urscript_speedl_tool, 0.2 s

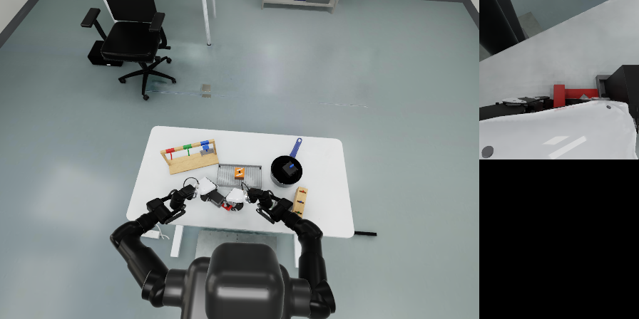R -30 1188 285, -39 74 -55, -82 0 58, 12, tips -54 121 196, -56 171 188, -63 128 153, -84 130 144, -104 131 134. L -123 1159 348, 42 87 -27, 56 -1 83, 48, tips 39 118 193, 42 189 193, 56 130 159, 76 134 150, 96 137 141. Camera 1147, 2 90 43, 100 -2 0

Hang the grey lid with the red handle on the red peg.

speedl(in_tool([0.009, -0.007, -0.009, -0.01, 0.01, 0.01]), a=5) # right
rq_move(255) # right
set_thumb([0.000, 0.000, 0.000]) # right
set_index([0.000, 0.000, 0.000]) # right
set_middle([0.000, 0.000, 0.000]) # right
set_ring([0.000, 0.000, 0.000]) # right
set_little([0.000, 0.000, 0.000]) # right
speedl(in_tool([0.000, 0.000, 0.000, 0.00, 0.00, 0.00]), a=5) # left
rq_move(255) # left
set_thumb([0.000, 0.000, 0.000]) # left
set_index([0.000, 0.000, 0.000]) # left
set_middle([0.000, 0.000, 0.000]) # left
set_ring([0.000, 0.000, 0.000]) # left
set_little([0.000, 0.000, 0.000]) # left
